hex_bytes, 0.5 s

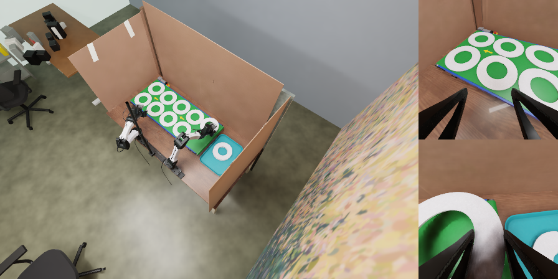R 53 1883 1073, 60 58 55, 68 0 -74, 48. L -685 1789 1249, 22 54 81, 97 0 -26, 72. Camera 2001, 0 89 45, 100 0 0

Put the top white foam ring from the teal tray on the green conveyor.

7827CE8707FC7F880788B8008008008008008003A3
